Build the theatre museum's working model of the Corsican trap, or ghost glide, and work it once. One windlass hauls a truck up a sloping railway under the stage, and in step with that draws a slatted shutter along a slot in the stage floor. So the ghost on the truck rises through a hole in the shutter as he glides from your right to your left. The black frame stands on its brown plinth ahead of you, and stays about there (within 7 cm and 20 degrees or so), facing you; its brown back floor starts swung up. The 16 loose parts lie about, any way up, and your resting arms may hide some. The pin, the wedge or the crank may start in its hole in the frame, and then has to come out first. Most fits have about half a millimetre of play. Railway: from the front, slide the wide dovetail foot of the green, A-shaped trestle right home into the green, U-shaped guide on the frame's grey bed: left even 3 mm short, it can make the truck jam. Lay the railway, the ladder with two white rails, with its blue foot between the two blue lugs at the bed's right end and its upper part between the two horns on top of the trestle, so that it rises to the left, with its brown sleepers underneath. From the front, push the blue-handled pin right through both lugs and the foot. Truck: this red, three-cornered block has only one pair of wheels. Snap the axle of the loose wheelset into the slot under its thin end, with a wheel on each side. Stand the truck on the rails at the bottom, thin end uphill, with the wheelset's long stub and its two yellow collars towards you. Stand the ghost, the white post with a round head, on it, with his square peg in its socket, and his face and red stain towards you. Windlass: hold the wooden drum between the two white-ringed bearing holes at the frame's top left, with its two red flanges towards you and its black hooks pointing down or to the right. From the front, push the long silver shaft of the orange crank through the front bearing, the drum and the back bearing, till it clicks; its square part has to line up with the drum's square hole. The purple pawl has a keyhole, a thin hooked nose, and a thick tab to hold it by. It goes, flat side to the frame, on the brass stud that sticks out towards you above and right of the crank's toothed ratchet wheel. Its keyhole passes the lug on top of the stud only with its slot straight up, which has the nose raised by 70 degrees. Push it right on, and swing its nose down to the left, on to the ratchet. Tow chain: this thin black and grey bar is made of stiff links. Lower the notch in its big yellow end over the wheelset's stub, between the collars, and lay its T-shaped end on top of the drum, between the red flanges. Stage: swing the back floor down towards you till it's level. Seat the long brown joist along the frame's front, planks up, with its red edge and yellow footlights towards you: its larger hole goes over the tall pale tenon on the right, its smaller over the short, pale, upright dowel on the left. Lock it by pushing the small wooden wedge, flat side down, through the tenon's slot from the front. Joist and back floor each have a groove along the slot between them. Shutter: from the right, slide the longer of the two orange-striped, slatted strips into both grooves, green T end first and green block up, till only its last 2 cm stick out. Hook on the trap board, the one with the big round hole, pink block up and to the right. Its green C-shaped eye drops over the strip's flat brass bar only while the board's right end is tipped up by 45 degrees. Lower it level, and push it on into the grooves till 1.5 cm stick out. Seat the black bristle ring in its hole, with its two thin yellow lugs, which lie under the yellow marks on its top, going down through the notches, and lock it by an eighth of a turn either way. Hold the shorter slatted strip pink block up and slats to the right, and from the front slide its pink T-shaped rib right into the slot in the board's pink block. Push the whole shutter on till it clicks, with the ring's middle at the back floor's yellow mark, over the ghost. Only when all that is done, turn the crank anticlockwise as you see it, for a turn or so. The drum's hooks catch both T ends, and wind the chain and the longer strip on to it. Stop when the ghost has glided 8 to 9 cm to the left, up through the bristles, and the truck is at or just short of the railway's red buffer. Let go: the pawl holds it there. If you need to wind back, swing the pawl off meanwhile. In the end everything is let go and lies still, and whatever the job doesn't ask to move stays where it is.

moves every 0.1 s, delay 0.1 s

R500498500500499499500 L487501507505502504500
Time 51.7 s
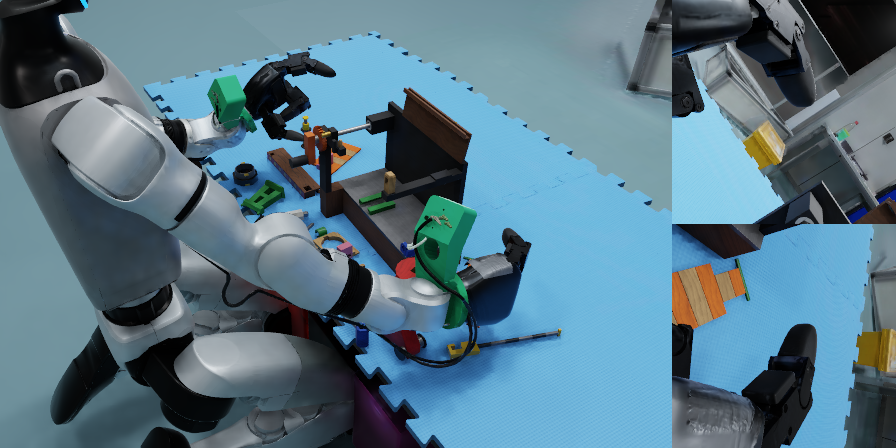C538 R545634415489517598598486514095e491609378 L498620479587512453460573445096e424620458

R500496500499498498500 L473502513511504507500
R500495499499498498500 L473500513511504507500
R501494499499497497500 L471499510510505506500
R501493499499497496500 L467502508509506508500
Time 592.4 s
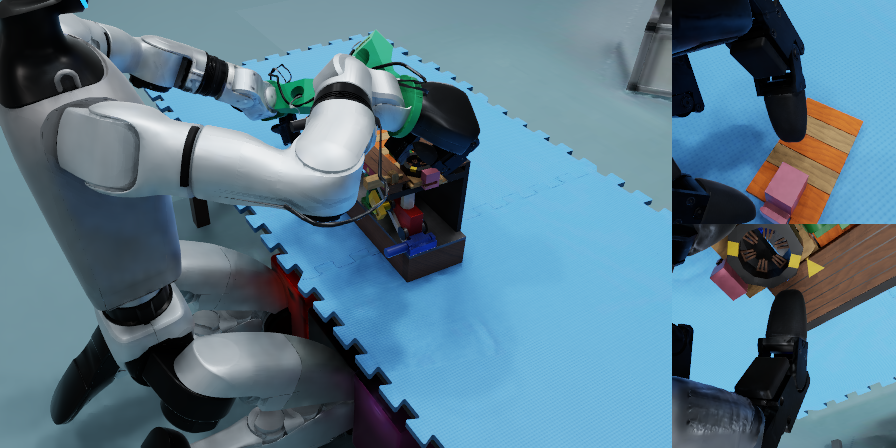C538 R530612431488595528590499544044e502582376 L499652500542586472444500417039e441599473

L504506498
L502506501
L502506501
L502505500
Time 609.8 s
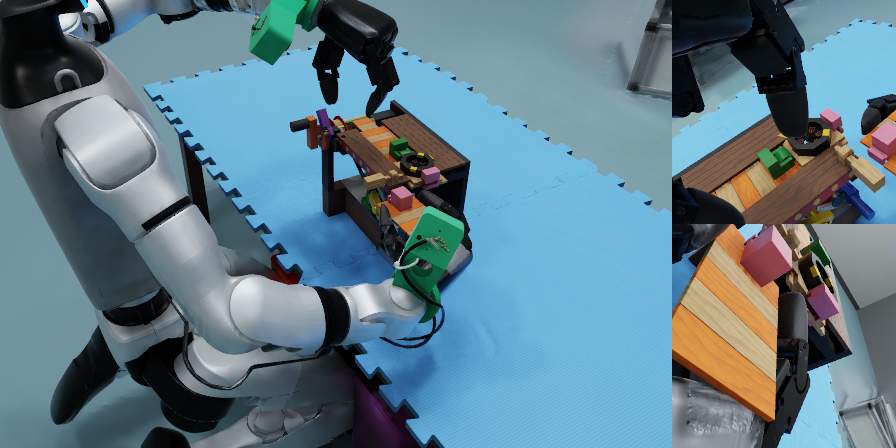C538 R526619412455470584588497547048e483611359 L511598437493599486421504561051e452572472

R507497498501503501490
R505498498
R504498498
R504498498
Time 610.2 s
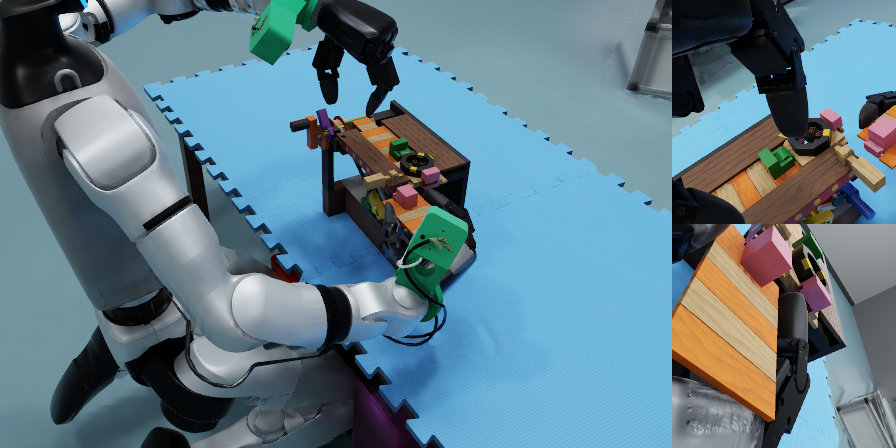C538 R526619412456469584589498545048e484611359 L511598437493599486421504561051e452572472

R504498498
R503499499
R502499499
hold
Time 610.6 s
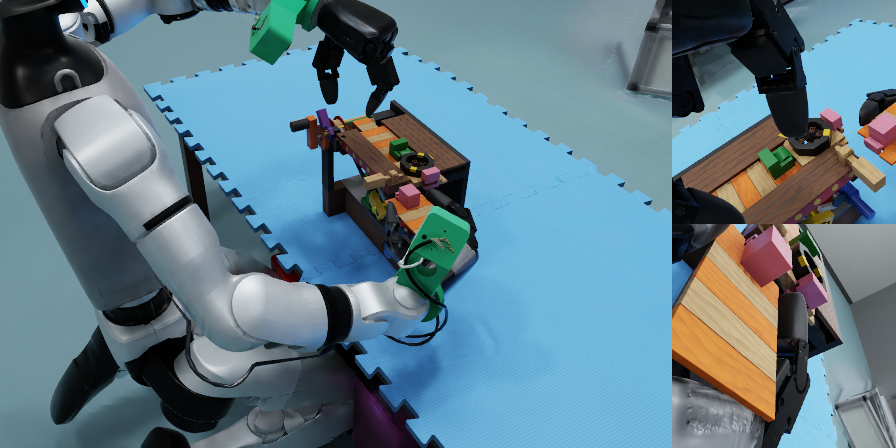C538 R527618412457469585590498544048e484611359 L511598437493599486421504561051e452572472

hold
hold
R502499502
R504499505500501501490
R505500507
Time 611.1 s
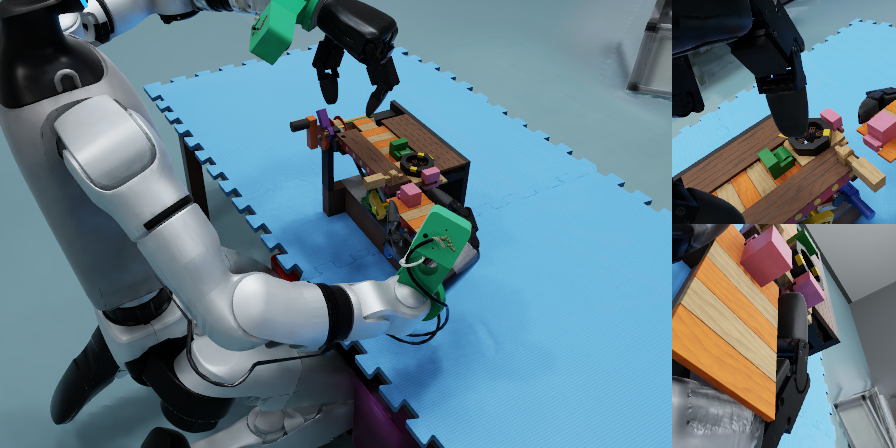C538 R528618412457469585590497544048e484611360 L511598437493599486421504561051e452572472

R504502508
R502502506
R502503505
R503504506
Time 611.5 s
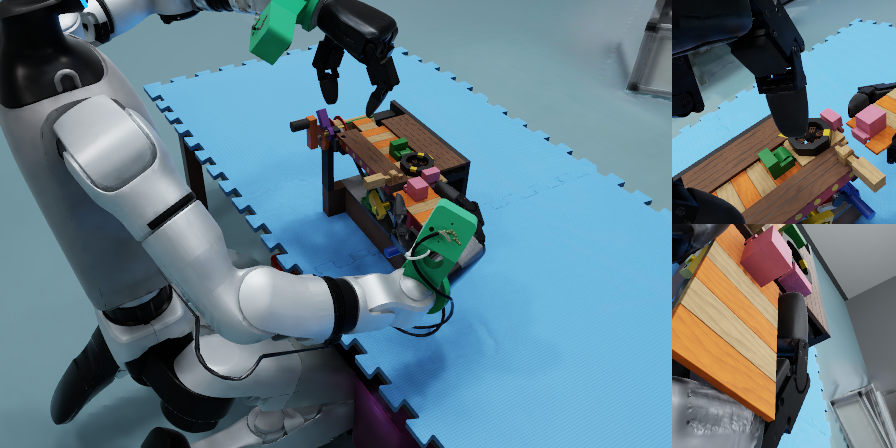C538 R530617414459468585590498543048e485611362 L511598437493599486421504561051e452572472

R502503505
R502504505
R503504505
R503504505
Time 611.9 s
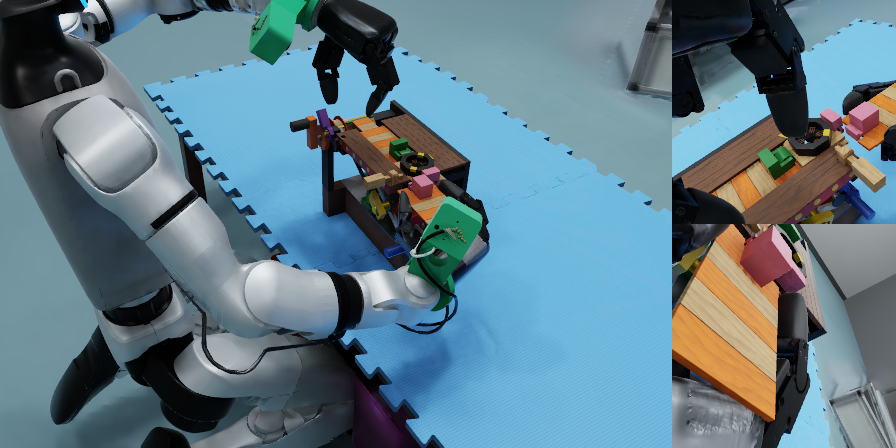C538 R532617416459467585591498542048e487611364 L511598437493599486421504561051e452572472

R500504503
R497504502
R497503503
R497503503
